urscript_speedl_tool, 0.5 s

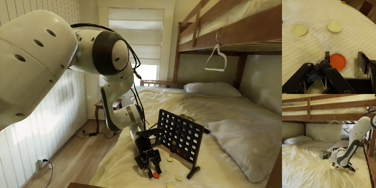R 85 514 488, 40 59 -70, -76 -20 -61, 52. Camera 640, 1 28 96, 100 -4 0

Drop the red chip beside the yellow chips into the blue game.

speedl(in_tool([0.000, 0.000, -0.001, 0.00, 0.00, 0.00]), a=5)
rq_move(105)
